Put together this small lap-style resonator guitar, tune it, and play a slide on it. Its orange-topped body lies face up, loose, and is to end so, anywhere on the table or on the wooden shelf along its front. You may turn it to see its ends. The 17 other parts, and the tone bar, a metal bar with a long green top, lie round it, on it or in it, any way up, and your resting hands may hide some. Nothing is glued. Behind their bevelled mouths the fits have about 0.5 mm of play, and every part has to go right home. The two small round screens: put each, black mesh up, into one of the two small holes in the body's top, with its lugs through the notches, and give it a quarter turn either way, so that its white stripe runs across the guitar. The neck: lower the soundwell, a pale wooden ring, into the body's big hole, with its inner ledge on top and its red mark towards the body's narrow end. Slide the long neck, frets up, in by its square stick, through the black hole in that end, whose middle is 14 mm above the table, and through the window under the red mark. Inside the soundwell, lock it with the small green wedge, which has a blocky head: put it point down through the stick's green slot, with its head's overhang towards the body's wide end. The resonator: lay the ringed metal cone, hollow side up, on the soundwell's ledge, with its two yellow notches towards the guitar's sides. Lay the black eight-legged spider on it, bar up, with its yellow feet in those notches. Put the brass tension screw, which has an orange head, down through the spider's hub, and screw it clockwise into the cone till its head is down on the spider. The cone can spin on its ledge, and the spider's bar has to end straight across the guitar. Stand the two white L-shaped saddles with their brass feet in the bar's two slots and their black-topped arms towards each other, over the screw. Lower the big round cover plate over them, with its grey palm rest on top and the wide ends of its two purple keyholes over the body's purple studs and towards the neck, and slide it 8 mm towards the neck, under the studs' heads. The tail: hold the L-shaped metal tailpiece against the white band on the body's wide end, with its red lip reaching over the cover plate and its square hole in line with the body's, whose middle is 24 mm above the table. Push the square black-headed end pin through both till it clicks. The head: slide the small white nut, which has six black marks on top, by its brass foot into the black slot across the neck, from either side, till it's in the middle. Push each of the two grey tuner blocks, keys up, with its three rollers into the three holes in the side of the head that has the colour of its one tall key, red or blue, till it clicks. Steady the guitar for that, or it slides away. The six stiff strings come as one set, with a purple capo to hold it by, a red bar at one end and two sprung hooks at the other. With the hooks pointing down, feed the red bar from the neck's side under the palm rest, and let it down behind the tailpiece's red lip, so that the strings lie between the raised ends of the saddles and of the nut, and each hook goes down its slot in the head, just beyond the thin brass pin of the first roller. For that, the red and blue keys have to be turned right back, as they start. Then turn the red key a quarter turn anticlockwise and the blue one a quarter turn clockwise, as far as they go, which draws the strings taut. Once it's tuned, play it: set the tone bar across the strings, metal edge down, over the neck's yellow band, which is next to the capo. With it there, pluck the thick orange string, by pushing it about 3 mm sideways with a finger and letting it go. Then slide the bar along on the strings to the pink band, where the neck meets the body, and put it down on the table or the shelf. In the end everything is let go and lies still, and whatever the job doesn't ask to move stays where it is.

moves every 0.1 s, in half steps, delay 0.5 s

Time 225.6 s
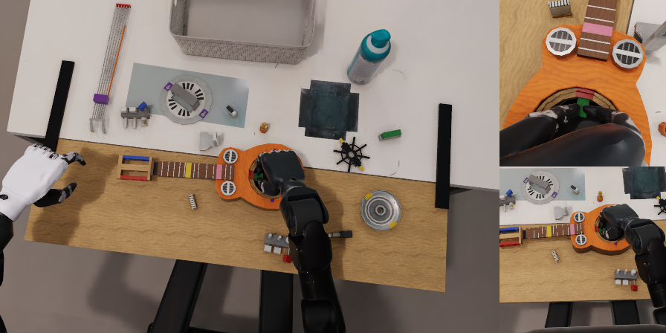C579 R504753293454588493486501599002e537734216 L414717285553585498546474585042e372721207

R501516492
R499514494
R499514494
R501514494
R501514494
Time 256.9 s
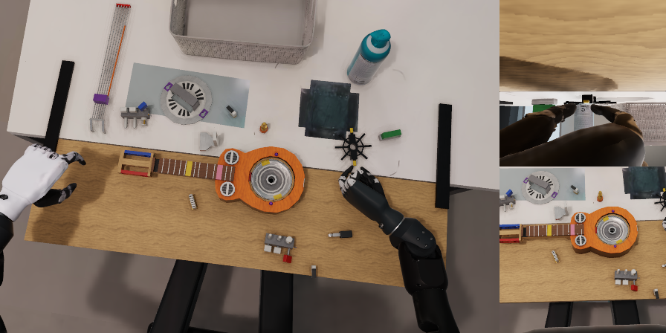C579 R563757298509550586401499511018e587716202 L414717285553585498546474585043e372721207

R499502510
R499500506
hold
hold
hold
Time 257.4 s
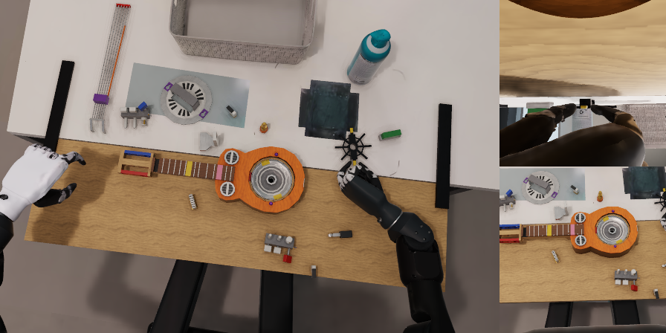C579 R563758301508550586400499510018e584717206 L414717285553585498546474585043e372721207

hold
R500498500502500498480
R500500500500500498480
hold
hold
hold
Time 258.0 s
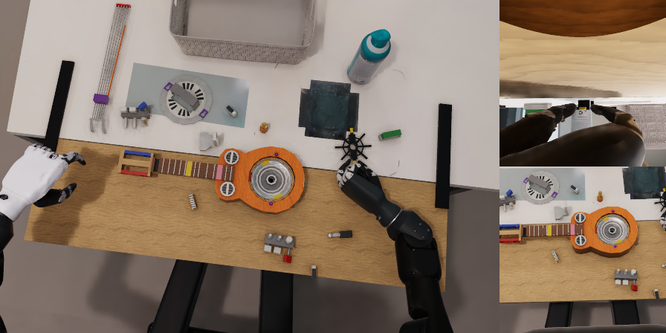C579 R563759302508550586400499510018e583717207 L414717285553585498546474585043e372721207

hold
R500492500
R500484500
R502464500
R506450497
